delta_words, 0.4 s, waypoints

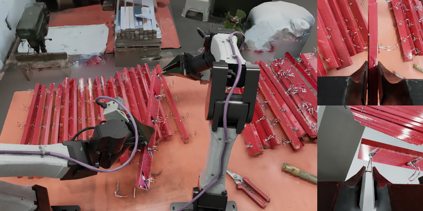R 29 552 598, -75 64 19, 6 36 -93, 11. L -33 610 397, 46 31 83, 76 -62 -19, 15. Camera 764, 0 78 63, 100 0 0

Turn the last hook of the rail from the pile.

R up 4 tipaway 13 ccw 11 tipright 4 close 5 L right 1 up 1 away 1 tipaway 0 close 15
